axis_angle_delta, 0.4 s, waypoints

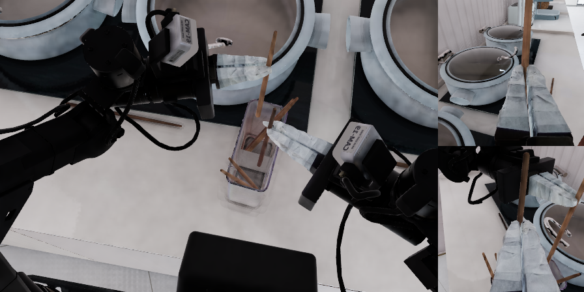R 263 -14 356, 41 91 -6, 91 -40 3, 4. L 348 19 349, 27 -96 9, -96 -28 0, 5. Camera 58 16 884, 31 6 -95, 19 -98 0

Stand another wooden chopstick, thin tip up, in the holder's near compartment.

right position: -0.1 1.4 -9.9; rotation: -0.99 -0.11 -0.02 6.0; gripper: 0.0
left position: 0.3 -1.3 -9.9; rotation: 0.94 0.35 -0.03 5.1; gripper: 0.0
